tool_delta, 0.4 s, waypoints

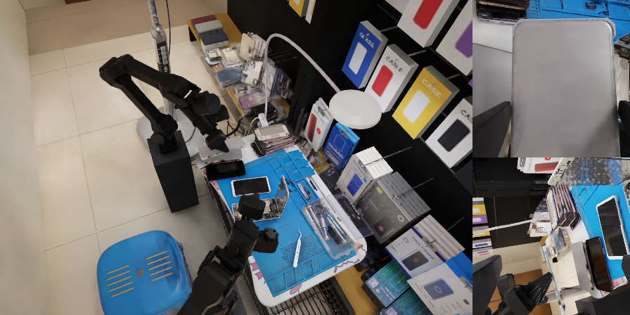R 53 763 369, 30 36 89, -14 93 -33, 86. L -38 835 645, 55 82 -16, 29 -37 -88, 74. Camera 975, 1 82 58, 100 -1 0

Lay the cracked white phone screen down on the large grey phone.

R500500500500500500501 L494443536531488534489
